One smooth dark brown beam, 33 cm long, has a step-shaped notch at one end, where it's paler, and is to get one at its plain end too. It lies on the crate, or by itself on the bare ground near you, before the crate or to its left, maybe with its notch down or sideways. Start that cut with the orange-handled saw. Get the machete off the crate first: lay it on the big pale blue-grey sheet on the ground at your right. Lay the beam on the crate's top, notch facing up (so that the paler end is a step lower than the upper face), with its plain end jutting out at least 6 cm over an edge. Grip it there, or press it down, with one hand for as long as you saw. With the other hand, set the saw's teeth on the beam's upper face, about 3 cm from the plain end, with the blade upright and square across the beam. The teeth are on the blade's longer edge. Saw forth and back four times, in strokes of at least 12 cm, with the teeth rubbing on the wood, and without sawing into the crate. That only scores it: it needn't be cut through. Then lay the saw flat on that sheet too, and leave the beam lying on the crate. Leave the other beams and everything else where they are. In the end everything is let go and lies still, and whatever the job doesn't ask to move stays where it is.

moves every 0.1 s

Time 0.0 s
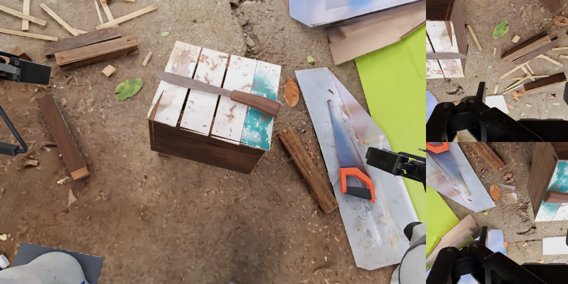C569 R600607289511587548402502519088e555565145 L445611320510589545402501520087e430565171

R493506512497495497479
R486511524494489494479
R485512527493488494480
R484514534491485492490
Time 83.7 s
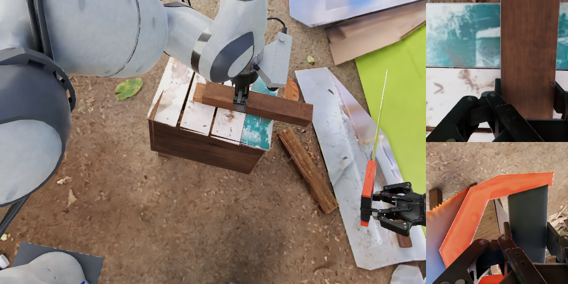C569 R626663275434573518449474418041e589541215 L556676345527596489477495403054e459560283

R470464496507502508490
R470463496507502508490
R467461496507503509490
R462457495508503510490
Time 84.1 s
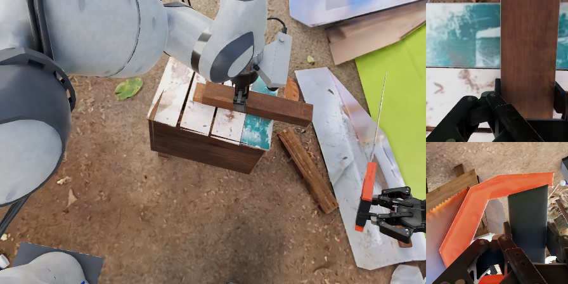C569 R618656272426564520451469419041e583540214 L556676345527596489477495403054e459560283

R470464498507503507490
R469463498507503507490
R466460498507503509490
R462456497507504511490
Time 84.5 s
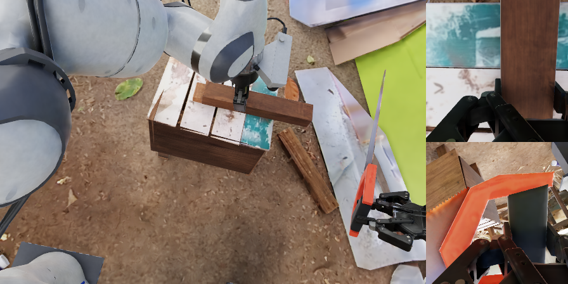C569 R609647269420556522453464419041e576539213 L556676345527596489477495403054e459560283

R470464500507504508490
R469464500506504508490 L500501500
R466461500506504509490 L500502500
R461457499505505511490 L500503500
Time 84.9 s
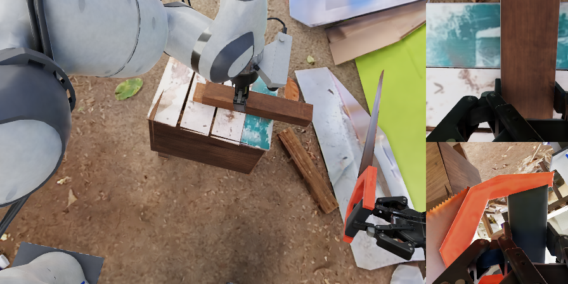C569 R601639266415546524455460420041e571539213 L556676345527596489477495403054e459560283

R469464501505504508490 L500503500
R467464501505504508490 L500504500
R464461501506504509490 L500505500
R460457500506505511490 L501506500
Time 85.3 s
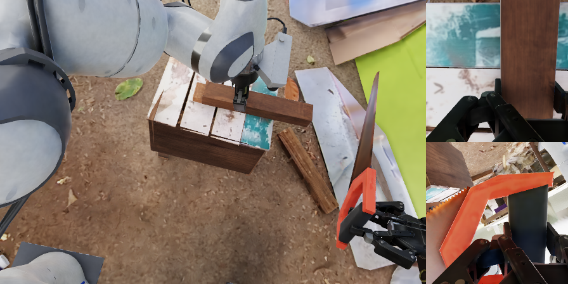C569 R593631263410536526459454421041e565539212 L556676345527596489477495403054e459560283

R468465502506504508490 L501506500
R467465501506504508490 L501507500
R466465501506504509490 L501508500
R465464501506504509490 L501508500
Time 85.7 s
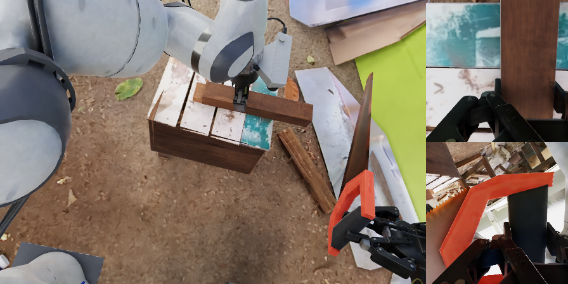C569 R584624260407526528463450422041e559539211 L556676345527596489477495403054e459560283

R468466501506504508490 L501509500
R475473504506504505490 L501509500
R477479504506503504490 L501509500
R478483505506503503490 L501510500
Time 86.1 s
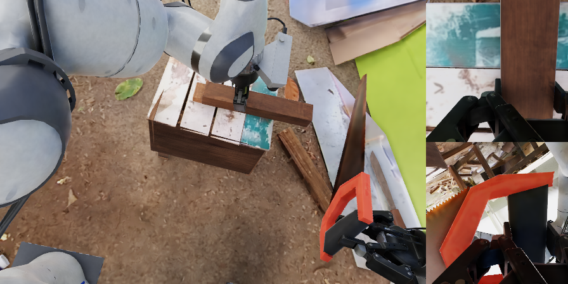C569 R578620258406519529465447422041e554540211 L556676345527596489477495403054e459560283

R479485505506503503490 L501510500
R480486505506503503490 L501510500
R482486506506503503490 L501510500
R483486506506503503490 L501510500
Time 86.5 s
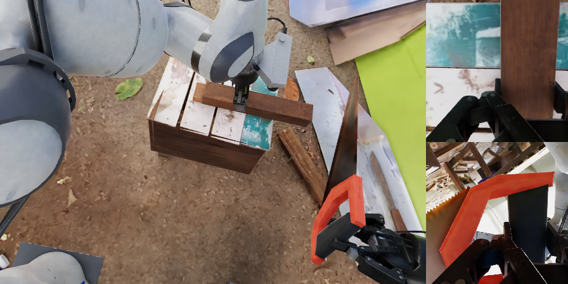C569 R574619257406516529467446423041e551540210 L556676345527596489477495403054e459560283

R484486506506503503490 L501511500
R484486506506503502490 L501511500
R487486507507503501490 L501511500
R490486508507503500490 L501511500
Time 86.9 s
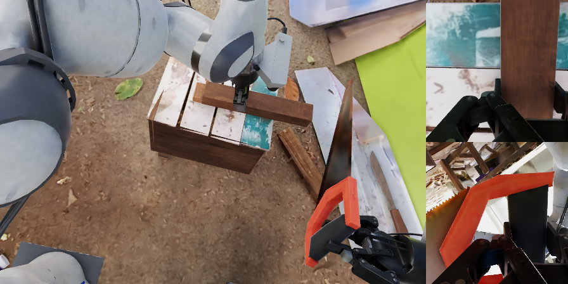C569 R572619257405514529468445423041e550541210 L556676345527596489477495403054e459560283

R492486508507503500490 L501511500
R494486509506502500490 L501511500
R494486509506502500490 L501511500
R494486509506502500490 L501511500
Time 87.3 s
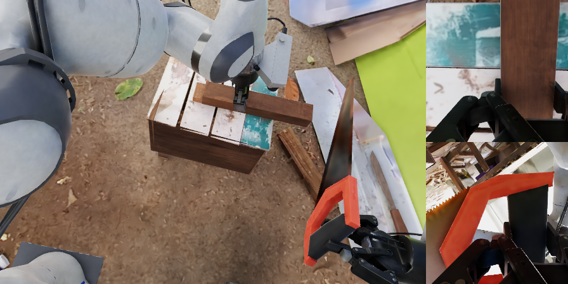C569 R571618257406512530468446422041e548541209 L556676345527596489477495403054e459560283

R495489507505502499490 L501511500
R496493504504501499490 L501511500
R498497502 L501511500
L501511500
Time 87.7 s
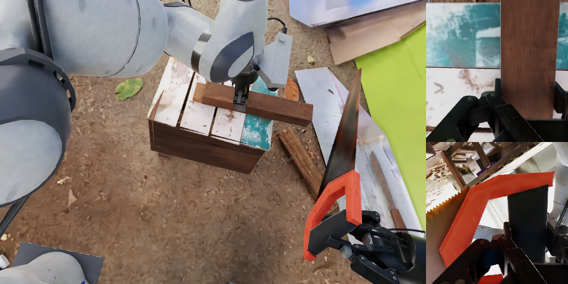C569 R570616259406512532466449421041e545542209 L556676345527596489477495403054e459560283

L501511500
L501511500
L501511500
L501511500
L501511500
L501511500
L501511500
L501511500
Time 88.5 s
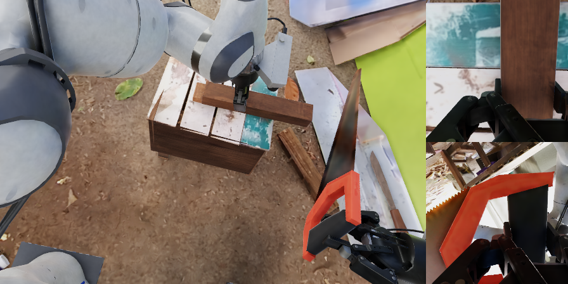C569 R570616259406512532467449421041e545542209 L556676345527596489477495403054e459560283

L501511500
L501511500
L501511500
L501511500
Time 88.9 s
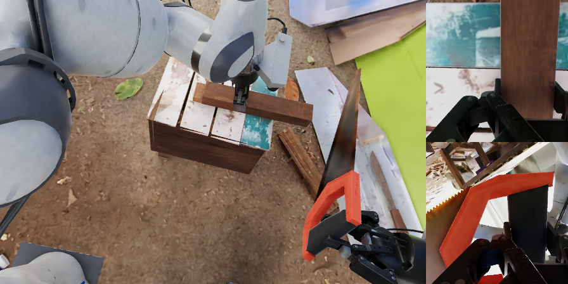C569 R570616259406511532467449421041e546542209 L556676345527596489477495403054e459560283

L501511500
L501511500
R503508503494496498490 L501511500
R504516505489491497490 L501511500
R505522507485486496490 L501511500
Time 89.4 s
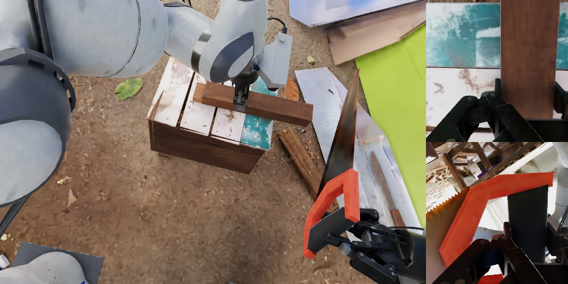C569 R571618260406515530467447422041e548541209 L556676345527596489477495403054e459560283

R505524506482482496490 L501511500
R504518503485485498490 L501511500
R504516501488488499490 L501511500
R505516498490492500490 L501511500
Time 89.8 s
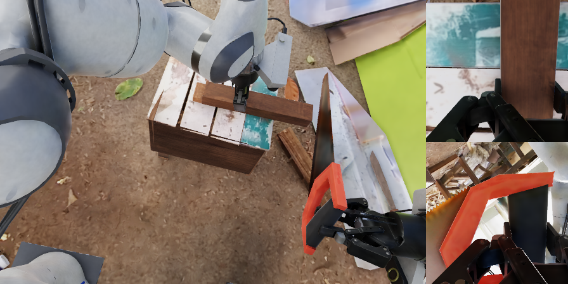C569 R572624263403520516475440424041e556540211 L556676345527596489477495403054e459560283

R504516497491493500490 L501511500
R503515496492495500490 L501511500
R501513495494495500490 L501511500
R500511495495496500490 L501511500
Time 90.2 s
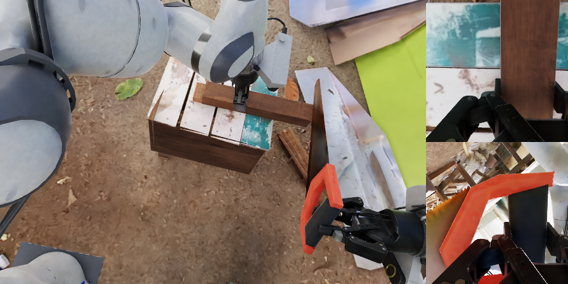C569 R573627263403520513477437426041e561539212 L556676345527596489477495403054e459560283

R500511494495496499490 L501511500
R500511494496497499490 L501511500
R500511494496497499490 L501511500
R499508494496497499490 L501511500
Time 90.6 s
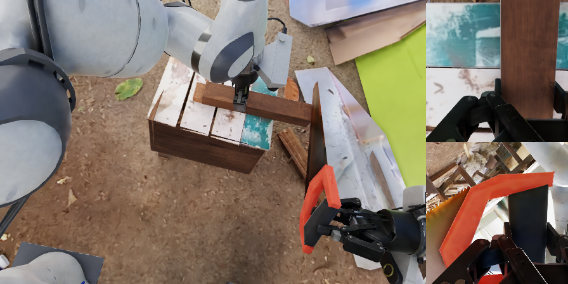C569 R573630263403520513477436426041e564539212 L556676345527596489477495403054e459560283

R498506493497496499490 L501511500
R497505493497496499490 L501511500
R497504493497496499490 L501511500
R497504494497496499490 L501511500
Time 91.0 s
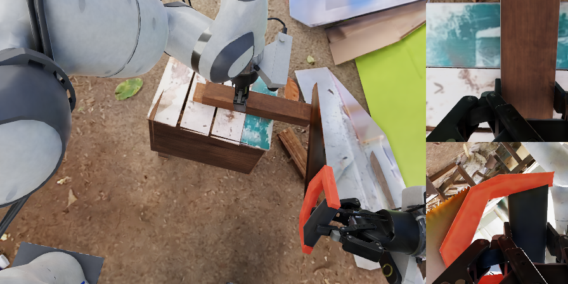C569 R573630263403520513477436427041e564539212 L556676345527596489477495403054e459560283

R497504494497496499490 L501511500
R498503495498497499490 L501511500
R499501497 L501511500
L501511500
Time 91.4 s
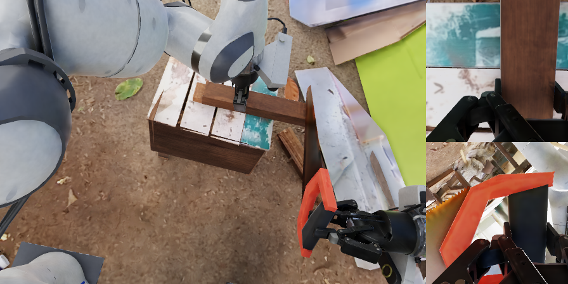C569 R573631261403521510479435427041e564539212 L556676345527596489477495403054e459560283

L501511500
L501511500
L501511500
L501511500
R500503500 L501511500
R500506499 L501511500
R500506499 L501511500
R500506499 L501511500
R500505499 L501511500
